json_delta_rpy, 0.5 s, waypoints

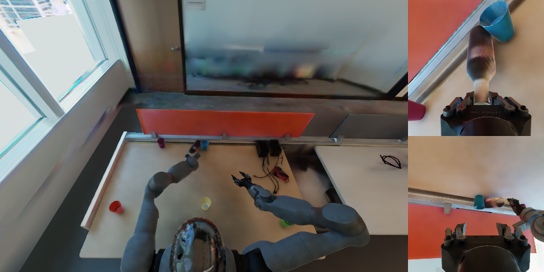R 518 -245 287, 80 37 -47, -42 91 1, 61. L 812 104 70, 73 13 -67, -41 -71 -57, 29. Camera -58 -3 1307, 67 -1 -74, 1 -100 3

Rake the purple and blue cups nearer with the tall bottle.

{"right": {"position": {"x": -0.6, "y": -0.2, "z": -0.3}, "rotation": {"roll": -0.1, "pitch": 0.0, "yaw": 0.1}, "grip": 0.61}, "left": {"position": {"x": 29.5, "y": -27.4, "z": -0.3}, "rotation": {"roll": 0.0, "pitch": 0.0, "yaw": -21.1}, "grip": 0.00}}
